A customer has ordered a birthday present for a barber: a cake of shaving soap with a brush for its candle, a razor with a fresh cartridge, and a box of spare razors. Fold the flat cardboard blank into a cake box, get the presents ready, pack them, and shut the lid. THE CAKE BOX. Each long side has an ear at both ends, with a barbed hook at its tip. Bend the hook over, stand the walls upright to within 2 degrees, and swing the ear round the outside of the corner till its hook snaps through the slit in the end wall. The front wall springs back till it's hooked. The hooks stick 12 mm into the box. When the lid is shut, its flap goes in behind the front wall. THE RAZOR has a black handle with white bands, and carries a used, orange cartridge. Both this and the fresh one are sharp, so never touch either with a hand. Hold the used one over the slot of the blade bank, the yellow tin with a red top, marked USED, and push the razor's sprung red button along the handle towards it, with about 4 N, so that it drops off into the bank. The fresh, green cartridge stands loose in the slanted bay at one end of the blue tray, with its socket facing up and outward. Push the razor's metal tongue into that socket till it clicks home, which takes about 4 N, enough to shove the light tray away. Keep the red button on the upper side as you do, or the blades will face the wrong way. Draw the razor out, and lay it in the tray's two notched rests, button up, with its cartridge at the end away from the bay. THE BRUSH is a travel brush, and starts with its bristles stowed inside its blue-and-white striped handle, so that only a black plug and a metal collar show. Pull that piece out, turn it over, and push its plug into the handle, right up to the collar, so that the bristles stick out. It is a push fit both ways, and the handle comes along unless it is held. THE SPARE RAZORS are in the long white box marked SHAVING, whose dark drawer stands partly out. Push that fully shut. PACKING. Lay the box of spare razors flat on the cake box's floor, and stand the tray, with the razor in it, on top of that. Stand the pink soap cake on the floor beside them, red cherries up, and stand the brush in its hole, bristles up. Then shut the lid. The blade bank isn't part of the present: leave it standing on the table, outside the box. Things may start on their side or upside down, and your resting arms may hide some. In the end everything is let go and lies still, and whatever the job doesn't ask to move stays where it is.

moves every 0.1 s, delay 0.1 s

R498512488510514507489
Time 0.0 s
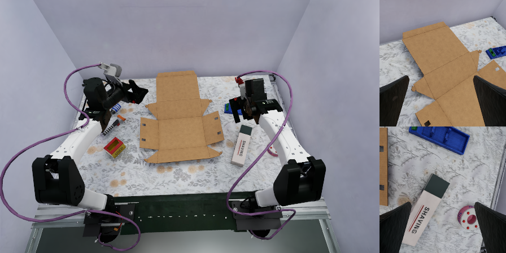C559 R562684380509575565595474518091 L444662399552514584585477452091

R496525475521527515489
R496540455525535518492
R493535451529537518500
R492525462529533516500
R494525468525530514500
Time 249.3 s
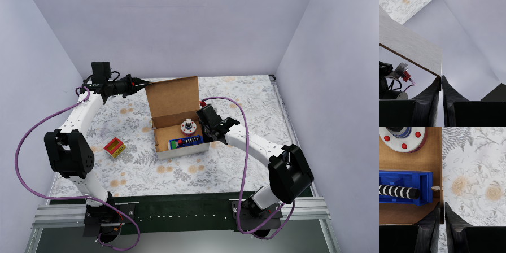C559 R518706362489583555598499521005 L456661401572545553484437576002

L505480485539499506498
L504481486541499506498
L503482488542499507498
L503482488543499507498
L503482488543499507498
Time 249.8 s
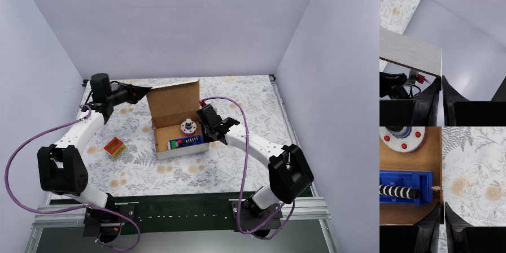C559 R518706362489583555598499521005 L457659395570529565490414550002

L503482487543499507498
L503483487543499507498
L503483486543499507498
L502484485543499507498
L502485484543499507498
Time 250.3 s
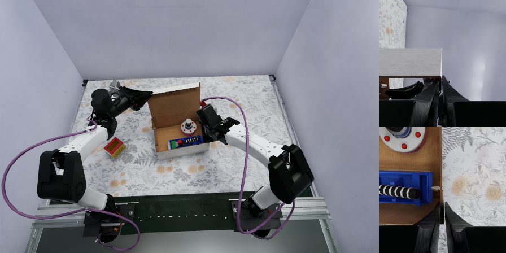C559 R518706362489583555598499521005 L458659389568503573499400505002

L502489486538499506498
L502492489534499505498
L501496493526499504498
L501500495518499504498
L501499497511499502498
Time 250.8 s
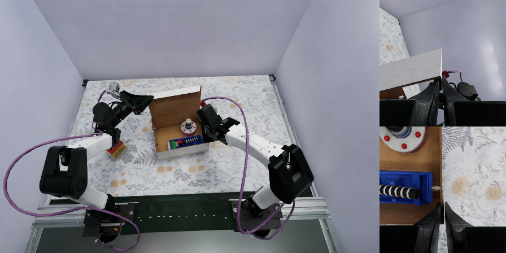C559 R518706362489583555598499521005 L459660385569484571506404473002

L501499499507499502498
L500499500505499501498
L500499501504499501498
L500499501504499501498
L500499501504499501498
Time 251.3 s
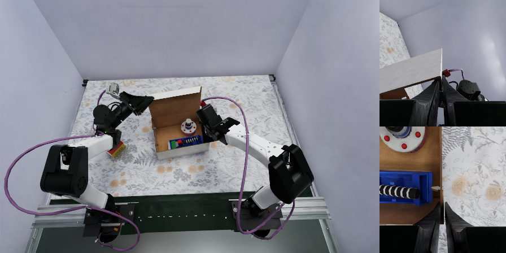C559 R518706362489583555598499521005 L459660384569481570508406467002

L500499501504499501498
L500498501503499501498
hold
hold
hold
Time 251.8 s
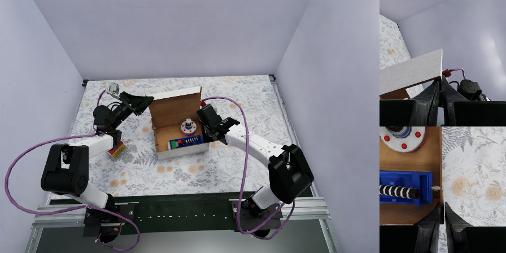C559 R518706362489583555598499521005 L459660384569480570508407465002

R500500499500500500526 L500499501501500500514
R500500499500500500526 L500499501501500500512
R500500500500500500523 L500499501501500500511
R496493505504500502500 L499500502
R496492506504500503500 L498501502
R496492506504500503500 L498501502
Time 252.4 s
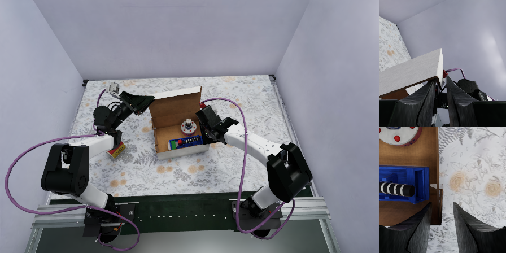C559 R520708360491585552598497521029 L460659384569478569509408462014

R496492506504500503500 L499501502
R495481504504499503500 L484501496498502500500
R494470503503497503500 L469501490498504500500
R501460513508490509500 L455510489497503503500
R509452522513483515500 L448518489496501506500
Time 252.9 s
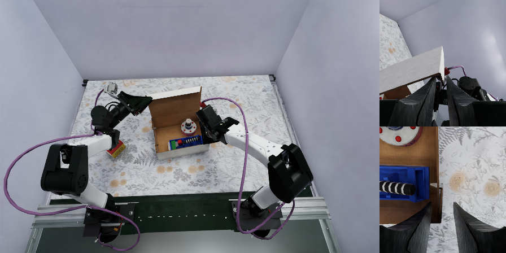C559 R519705361490585552598498522029 L455660383570480568510408463014

R529458529518479520500 L467511494501504523500
R543467534522477522500 L487500499508509539500
R545485527518478518500 L501491505512512555500
R538493524516480516500 L504490508515513563500
R524495519512484512500 L501509508510512572500
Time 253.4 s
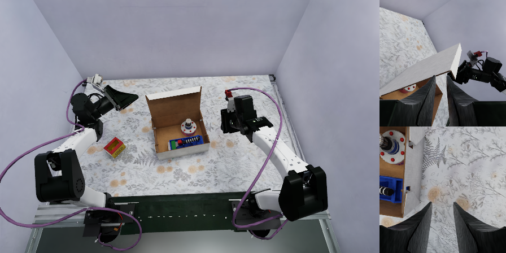C559 R536694370470572563594512531029 L443659386573494568532415458014

R516496515510488509500 L499522509506511581500
R503497510507490506500 L501521509506513589500
R496499506505492504500 L502519509507514596500
R492502503503493503500 L523515509507513587500
R494502502502495502500 L542510508507512576500
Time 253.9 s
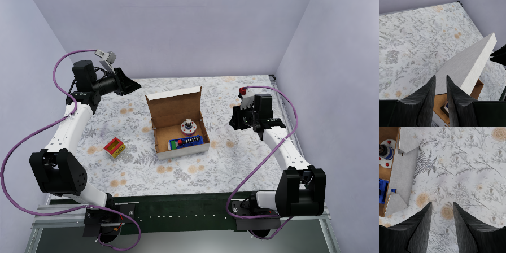C559 R546693375458563566590518540029 L447653396569529566571456445014

R495502502501496502500 L555514503504511557500
R495502502501496502500 L557522499499507536500
R496502501501497501500 L530541503493500520500
R497502501 L513541518494495512500
L509530510496495508500
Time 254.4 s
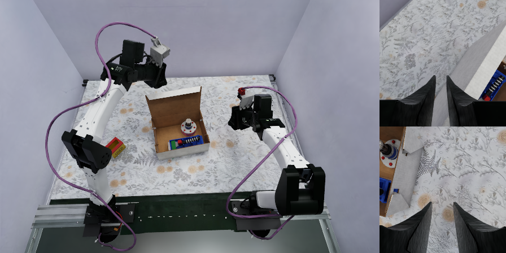C559 R544694376455561565588519543029 L473657401556559559573499432014

L512520496497496505500
L513505471497497505500
L511501455495496505500
L506496444493495506500
L506497437490494506500
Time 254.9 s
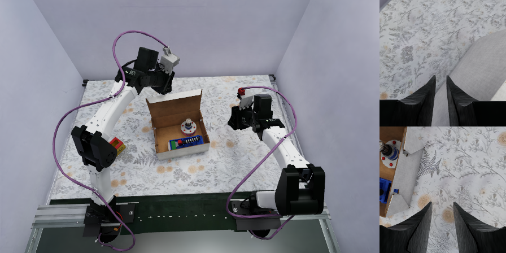C559 R544694376455561565588518544029 L477667399548566558575503434014

L506504436488493507500
L504513436486491507500
L501522436484489508500
L500527435482488508500
L500534437481487509500
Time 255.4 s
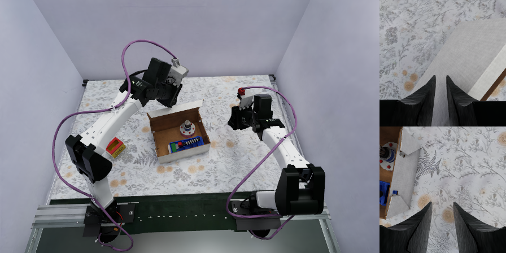C559 R544694376455561565588518544029 L483667381540573555579504438014

L500538440479487510500
L500543445479487510500
L499546449480487510500
L498554453479488510500
L498559455480489511500
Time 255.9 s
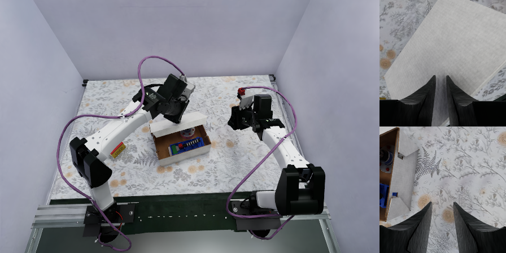C559 R544694376455561565588518544029 L487678367528583548585501448014

L496555464483491509500
L495551471487492508500
L493546477490493506500
L491541480492494506500
L491537482492494505500
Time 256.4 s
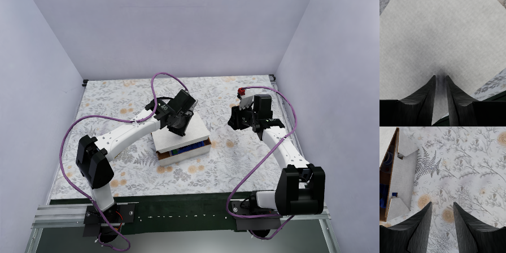C559 R544694376455561565588518544029 L489693359522589540589499454014

L490533484493495505500
L488529485494496506500
L488527485494497506500
L488521485494497506500
L487517486494498506500
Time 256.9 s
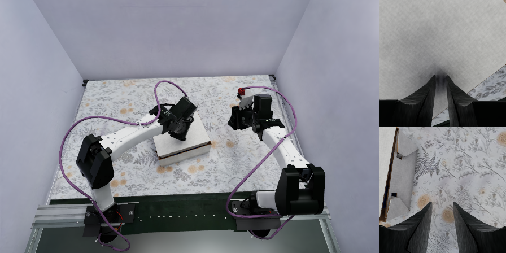C559 R544694376455561565588518544029 L490700358521589539590498457014

L487515486494498506500
L487514486494498506500
L487514486494498506500
L487514486494498506500
L488513486494498506500
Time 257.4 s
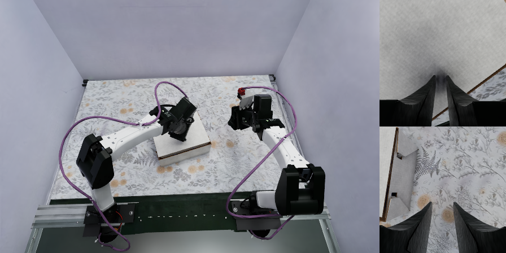C559 R544694376455561565588518544029 L490701358521590539590498457014

L489510488495499506500
L490508489495499505500
L490508489495499505500
L490508489495500505500
L490508489495500505500
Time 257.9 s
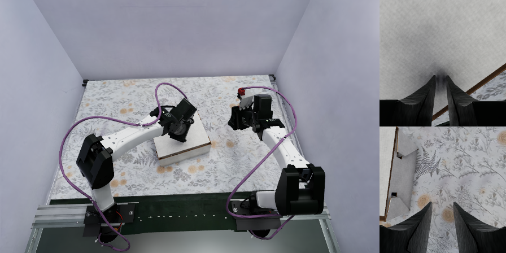C559 R544694376455561565588518544029 L489702358520590539591498458014

R498505481503503495470 L490508489495500505500
R496510462505506490470 L490508489495500505500
R490512444508508488481 L490508489495500505500
R486502441512508487500 L490508489495500505500
R481501450512508490500 L490508489495500505500
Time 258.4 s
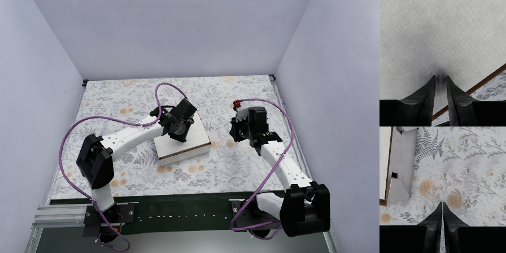C559 R542699362461563567590510542000 L489702358520590540591498458014

R477507456509509492500 L490508489495500505500
R467516469503508494500 L490508489495500505500
R459519480500507496500 L490508489495500505500
R458517493499506498500 L490508489495500505500
R458515502500504500500 L490508489495500505500
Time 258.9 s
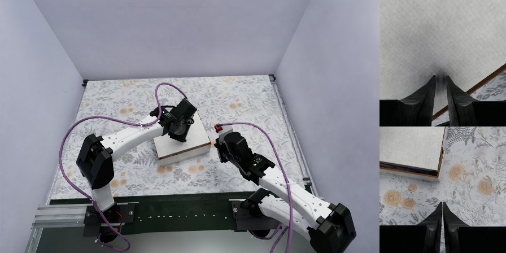C559 R526702344464561570588498547000 L489702358520590540591498458014

R469501515505504504500 L490508489495500505500
R477488526509504508500 L490508489495500505500
R485479529511504510500 L490508489495500505500
R488479527510504509500 L490508489495500505500
R491482523508503507500 L490508489495500505500
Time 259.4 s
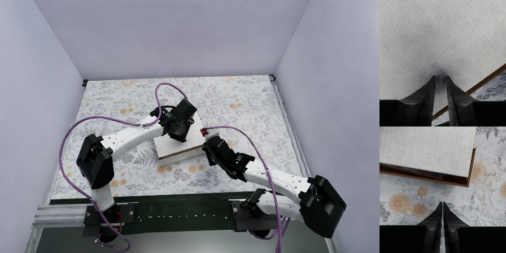C559 R518710345466565568589497546000 L489702358520590540591498458014

R491485520507501506500 L490508489495500505500
R491485517506501505500 L490508489495500505500
R491484514506500505500 L490508489495500505500
R491483511506499504500 L490508489495500505500
R491483510506499504500 L490508489495500505500
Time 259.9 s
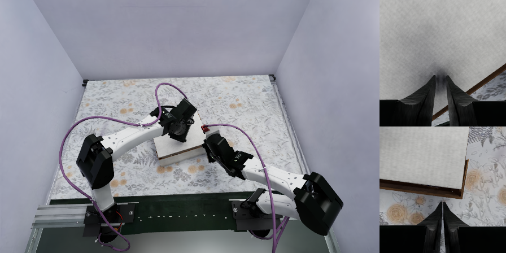C559 R517710349467563570590498544000 L489702358520590540591499458014

R491483509506499504500 L490508489495500505500
R492484509505499504500 L490508489495500505500
R492485508505499504500 L490508489495500505500
R494487507504499503500 L490508489495500505500
R496491505503500502500 L490508489495500505500
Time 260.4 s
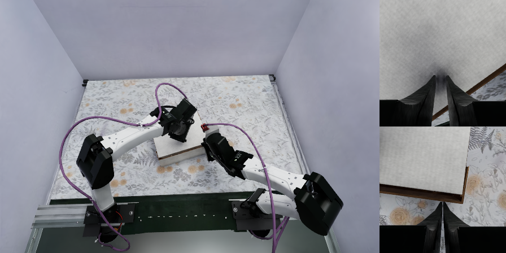C559 R516708350465560572590499544000 L489702358520590540591499458014

R498494503 L490508489495500505500
R498494503 L490508489495500505500
R498494503 L490508489495500505500
R498494503 L490508489495500505500
R499496502 L490508489495500505500
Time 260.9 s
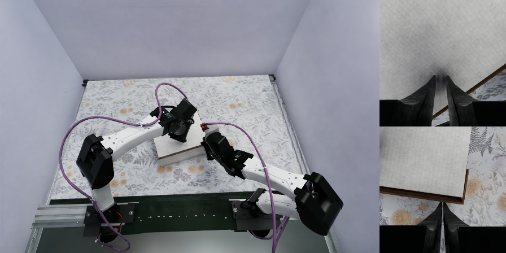C559 R515707351465559572590499545000 L489702358519590540591499458014

R499497501 L490508489495500504500
R499497501 L490508489495500504500
R499497501 L490508489495500505500
R500497502 L490508489494500505500
R500497502 L490508489494500505500
R500497502 L490508489494500505500
R499497501 L490508489495500505500
R499497501 L490508489495500505500
R500498501 L490508489495500505500
R501498502 L490508489494500505500
L490508489494500505500
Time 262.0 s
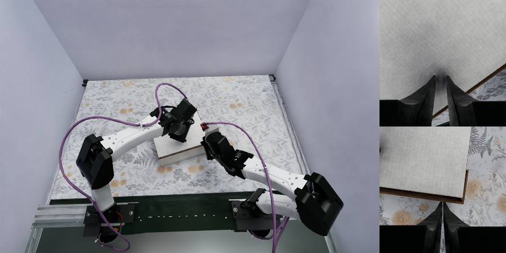C559 R515706351464559573590499544000 L489702358519590540591499459014

L490508489494500505500
L490508489495500505500
R499500502 L490508489495500505500
R499500504 L490508489495500505500
R499500504 L490508489494500505500
R499500504 L490508489494500505500
R499502503 L491508490494500504500
R500503502 L491508489494500504500
R504506494498500498500 L491508489494500504500
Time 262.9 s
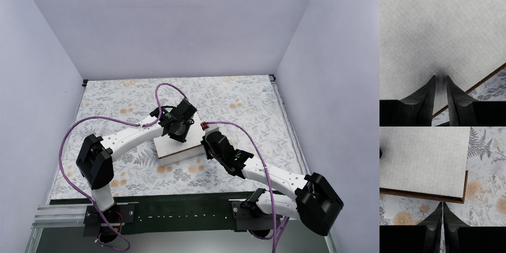C559 R515705351464558573590499544000 L489702358519590540591499459014

R508508485495500496500 L491508489494500504500
R511508479494500494500 L491508489494500504500
R514508473493500493500 L491508489494500504500
R521508473492498493500 L491508490495500504500
R530512475490497492500 L491508490495500504500
R536514480490498492500 L491508490495500504500
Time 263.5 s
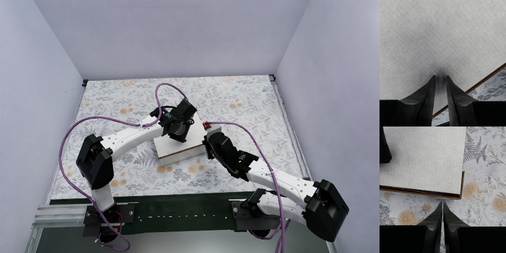C559 R515700350463554576590500543000 L489702358519590540591499459014

R536515483489497492500 L491508489494500504500
R528521482488496492500 L491508489494500504500
R520524481488495492500 L491508489494500504500
R512527480488494492500 L491508490495500504500
R507527480488494492500 L491508490495500504500
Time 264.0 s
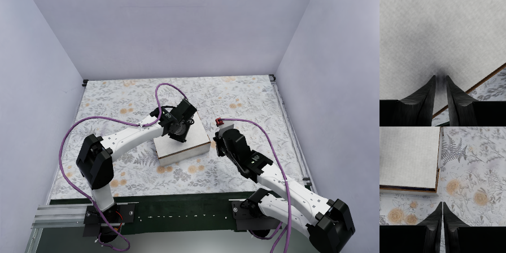C559 R526694351466552579592500539000 L489702358519590540591499459014

R505527481488494493500 L491508489494500504500
R505527482488495493500 L491508489494500504500
R505526482489495493500 L491508490495500504500
R505526482489496494500 L491508489495500504500
R505524484490496494500 L491508490494500504500
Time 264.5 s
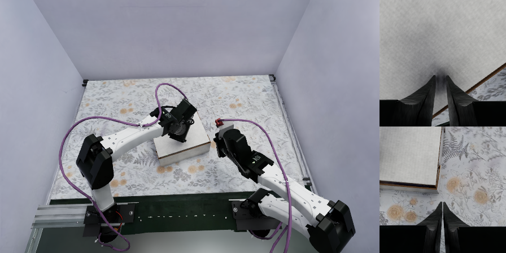C559 R526695350465554577591500542000 L489702358519590540591499459014

R505522486491497495500 L491508490494500504500
R505518489493498495500 L491508490495500504500
R505515492495500496500 L491508489494500504500
R504510496497500498500 L491508490494500504500
R503507498 L491508489494500504500
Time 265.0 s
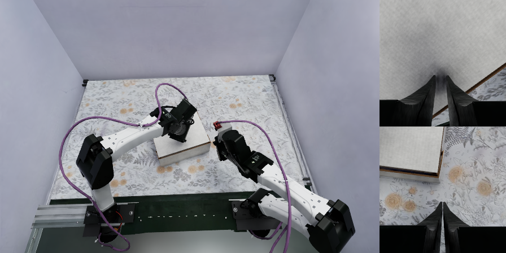C559 R527699346465561571589499545000 L489702358519590540591499459014

R502505499 L491508489495500504500
R501503500 L491508489495500504500
L491508490494500504500
L491508490494500504500
L491508489495500504500
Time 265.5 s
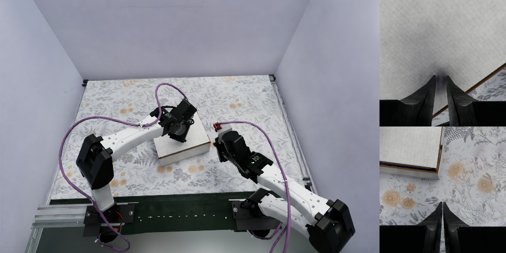C559 R527701346466562570589499545000 L489702358519590540591499459014

L491508490495500504500
L491508490495500504500
L491508490494500504500
L491508490494500504500
L491508490495500504500
L491508489495500504500
L491508489494500504500
L491508489494500504500
L491508490495500504500
L491508489495500504500
L491508489494500504500
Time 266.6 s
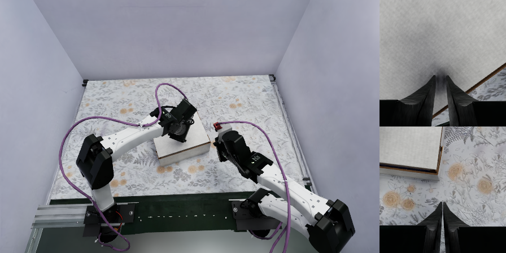C559 R527701346465561571589499545000 L489702358519590540591499459014

R500500499500501500530 L491494490495500504516
R500500500500501500530 L490480490495500504516
R500500500500501500526 L475469488497501504512
L464459492501502500500
L453454495506502496500
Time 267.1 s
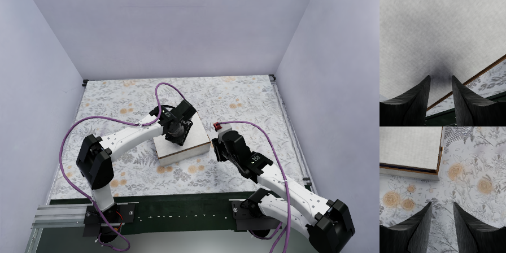C559 R527701346465561571589499545029 L484701352513594532591502458030

L441449495508502493500
L440453495509502493500
L447462496508502494500
L464473498507503495500
L476480501506503496500
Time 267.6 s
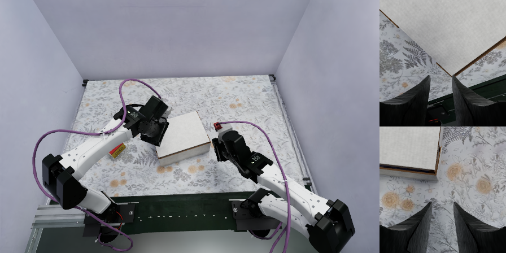C559 R528701346466561571590498544030 L462689346514592536592501461030

L490485505506503496500
L497486507506503496500
L502486509506502496500
L503486510506502496500
L503485510507501495500
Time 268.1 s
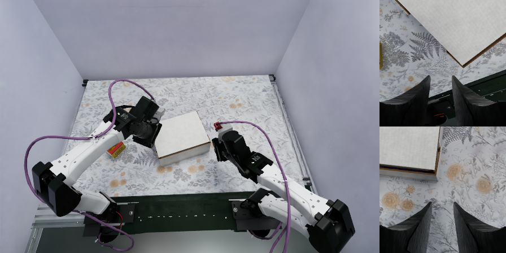C559 R528701346466561572590499543030 L457688344514593534591501460030

L503485511507501495500
L504485511507501495500
L505487510507501496500
L506490509505501496500
L505492508504500497500
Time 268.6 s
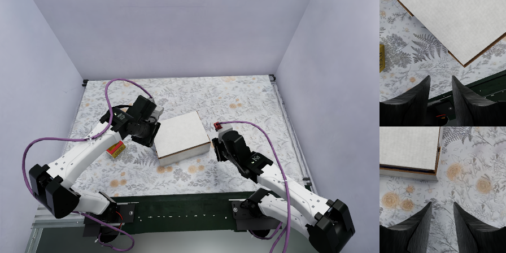C559 R528701346466561572590499543030 L456686345516592537591500459030

L504494506503500498500
L503496504
L501498501
hold
hold
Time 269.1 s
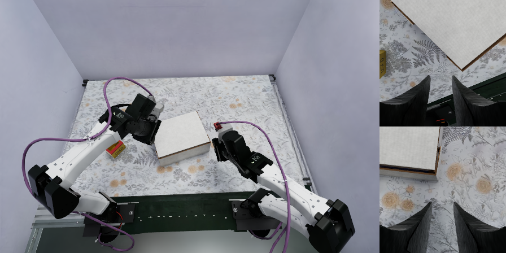C559 R528701346466561572590499543030 L458685347519590540591500458030

hold
hold
hold
hold
hold
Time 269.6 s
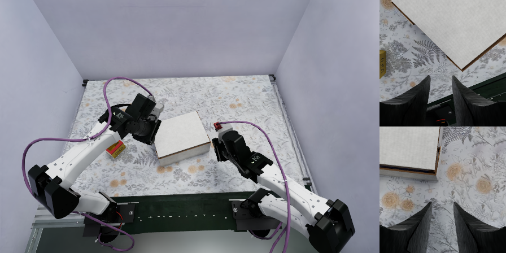C559 R528701346466561572590499543030 L458684347519590540591500458030

hold
hold
hold
hold
hold
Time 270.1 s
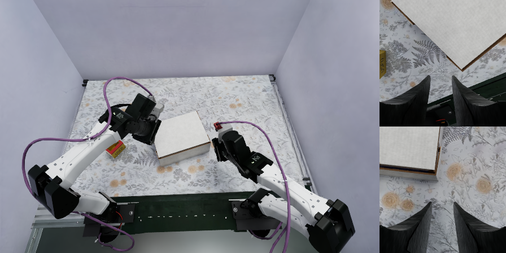C559 R528701346466561572590499543030 L458684347519590540591500458030

done
